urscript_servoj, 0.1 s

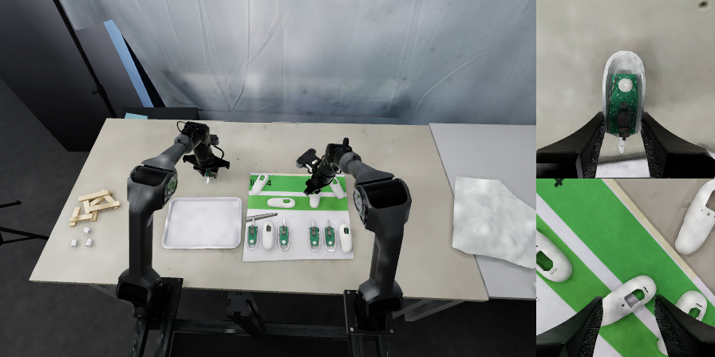R joints 13 117 -75 13 44 -44, 393 -175 56, 15 16 -98, 76 -66 1, 52. L joints -13 133 -103 0 68 -2, 442 207 40, -2 1 -100, -15 -99 0, 37. Camera -164 -47 931, 55 4 -83, 5 -100 -1
servoj([0.2334, 2.0459, -1.3023, 0.2324, 0.7644, -0.7764]) # right
rq_move(123) # right
servoj([-0.2321, 2.3247, -1.7897, -0.0075, 1.1825, -0.0413]) # left
rq_move(160) # left

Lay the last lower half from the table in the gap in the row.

servoj([0.1183, 2.0633, -1.3217, 0.1501, 0.7467, -0.4814]) # right
rq_move(121) # right
servoj([-0.3215, 2.2288, -1.7128, 0.0077, 1.1780, 0.1906]) # left
rq_move(176) # left
